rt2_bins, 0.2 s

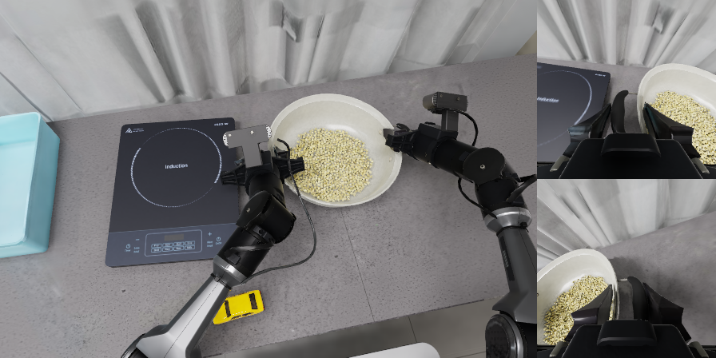R 494 -343 127, 76 16 -63, -6 -95 -31, 48. L 491 -47 135, 79 -11 -61, -4 -99 13, 50. Camera 148 3 754, 42 -8 -90, -18 -98 0

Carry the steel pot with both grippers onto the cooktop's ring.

0 128 127 128 127 127 127 216 128 127 128 128 129 127 217
